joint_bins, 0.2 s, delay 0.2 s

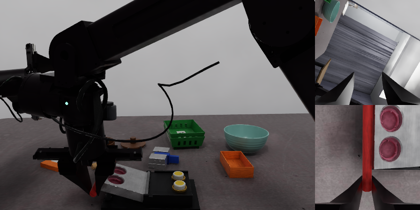R joints 67 125 102 -62 15 71, 215 85 52, 25 -2 -97, -9 -100 0, 12. L joints 3 110 55 81 81 -143, 394 156 226, 19 -98 7, 44 15 88, 38. Camera -224 4 307, 97 -7 -23, -7 -100 0

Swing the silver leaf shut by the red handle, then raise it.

125 110 117 121 128 124 0 128 128 128 128 128 128 109
